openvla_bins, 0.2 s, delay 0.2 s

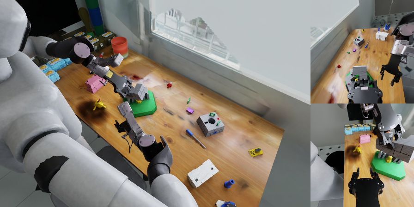R -156 79 773, -54 -31 78, 81 -46 37, 42. L -118 -59 765, 69 53 49, -35 84 -41, 32. Camera 735, 0 -62 -78

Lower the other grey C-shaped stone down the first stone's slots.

128 128 128 128 128 128 153 134 126 132 121 103 114 0
